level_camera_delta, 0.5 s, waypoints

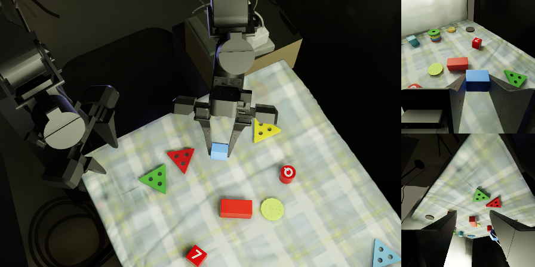R -164 810 326, 43 88 -19, 30 6 95, 50. L 37 844 355, -10 57 -82, -99 1 12, 26. Camera 935, 0 91 42, 100 0 0

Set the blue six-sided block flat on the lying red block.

R500500500500500500499 L536515444500494500485
